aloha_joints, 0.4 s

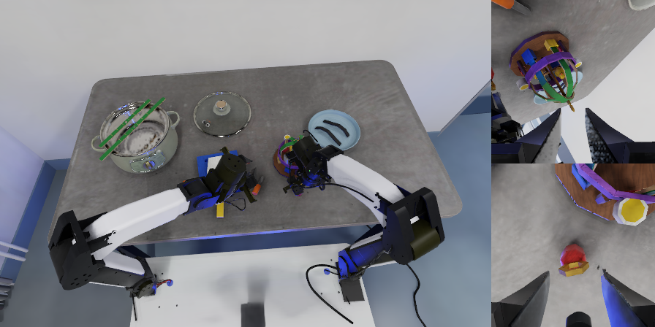R joints 23 82 54 -49 1 1, 259 -197 66, 16 6 -98, 38 -93 1, 42. L joints -58 84 60 -12 -17 -153, 275 -33 195, 65 -50 -58, 76 41 50, 20. Camera -118 -3 891, 50 -2 -87, -7 -100 -2
[-1.019, 1.459, 1.053, -0.210, -0.298, -2.665, 0.23, 0.401, 1.434, 0.937, -0.855, 0.019, 0.013, 0.47]

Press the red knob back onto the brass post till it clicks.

[-1.019, 1.459, 1.053, -0.210, -0.298, -2.665, 0.22, 0.401, 1.497, 0.857, -0.713, 0.015, 0.014, 0.47]
